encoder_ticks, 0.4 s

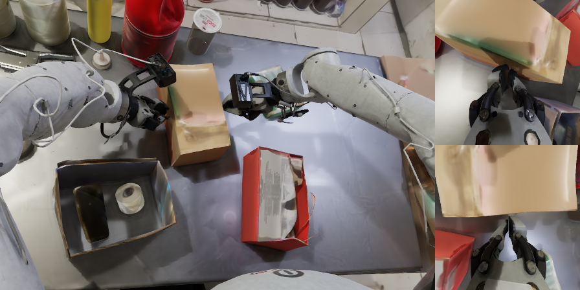R joints -166 73 122 -55 -23 -46 -20, 514 -81 75, -2 66 -75, 100 8 4, 0. L joints 167 66 -124 -74 -17 -31 4, 485 78 72, 16 -72 -67, -84 -45 29, 0. Camera 139 210 857, 32 -30 -90, -7 -95 29
158,2879,3438,1419,1791,1520,1815,0,3943,2795,635,1209,1857,1691,2098,0

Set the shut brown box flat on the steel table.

167,2908,3382,1423,1811,1527,1752,0,3927,2825,685,1206,1839,1678,2151,0
